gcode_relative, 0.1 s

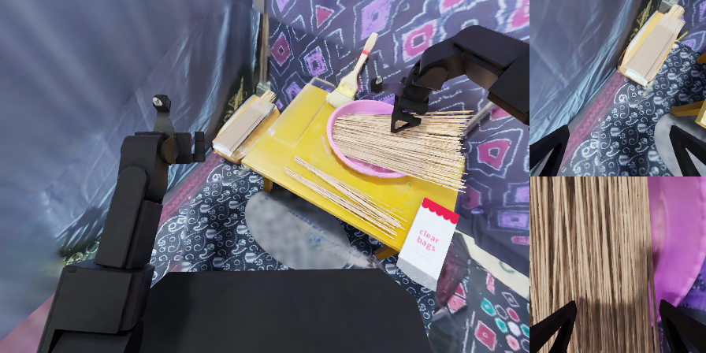R 678 -348 324, 6 -1 -100, 93 -35 6, 80. L 579 225 342, 66 0 -75, -1 -100 0, 99. Base. Camera 218 26 805, 50 -1 -86, -2 -100 0

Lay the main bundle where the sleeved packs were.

T1 G91 G1 X0.4 Y-0.4 Z-1.1 A0.2 B-0.1 C-0.1 S75.8
T2 G91 G1 X0.0 Y0.0 Z0.0 A0.0 B0.0 C0.0 S100.0
